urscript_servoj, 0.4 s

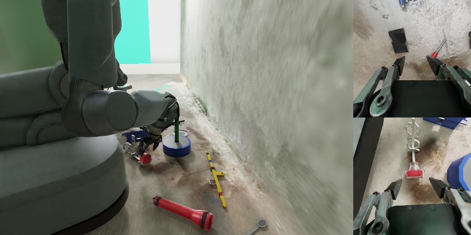R joints -72 66 -6 100 -45 -14 -67, 185 -15 78, -10 42 -90, 97 25 0, 73. L joints 20 -16 73 -78 -128 19 -18, 250 533 53, 5 4 -100, 51 -86 -1, 58. Camera -104 -749 558, 49 79 -36, 85 -52 0
servoj([-1.2580, 1.1493, -0.1094, 1.7401, -0.7923, -0.2509, -1.1767]) # right
rq_move(70) # right
servoj([0.3569, -0.2766, 1.2737, -1.3576, -2.2297, 0.3269, -0.3196]) # left
rq_move(110) # left

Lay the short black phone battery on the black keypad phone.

rq_move(68) # right
servoj([0.4383, -0.2700, 1.1716, -1.2721, -2.2750, 0.3508, -0.2967]) # left
rq_move(111) # left
